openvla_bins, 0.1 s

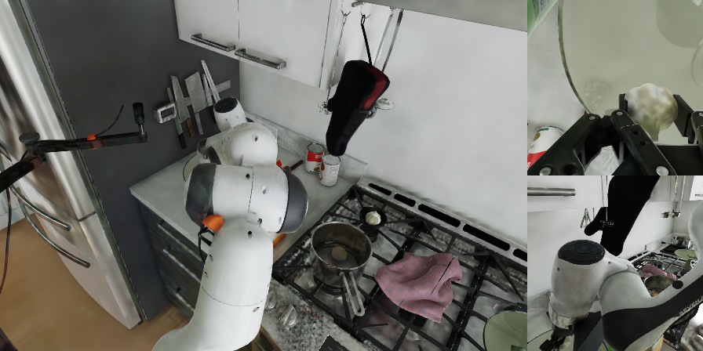R -56 -34 1246, 15 48 87, -91 -27 31, 44. Camera 892, 2 -78 -63

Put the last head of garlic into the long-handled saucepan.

127 117 116 128 128 128 11
